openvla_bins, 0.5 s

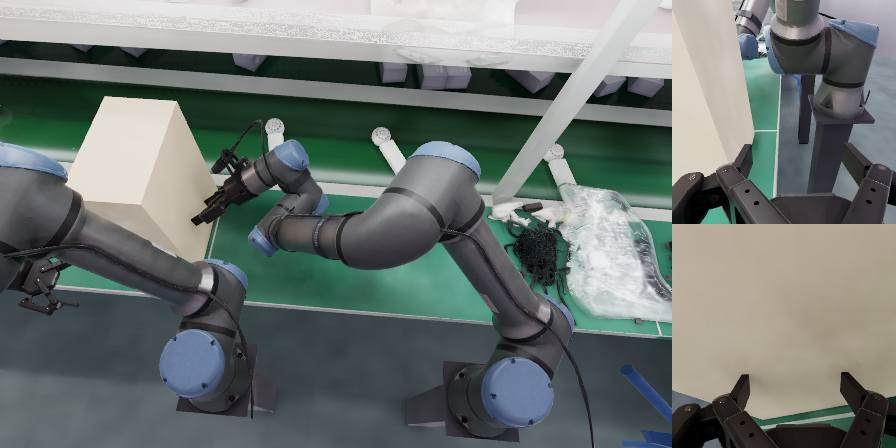R -350 -28 1020, -84 43 33, 6 -53 85, 88. L -561 137 894, 93 23 28, -8 88 -46, 88. Camera 1015, 2 -46 -89

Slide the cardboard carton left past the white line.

113 126 126 128 128 128 255 128 128 128 128 128 128 255
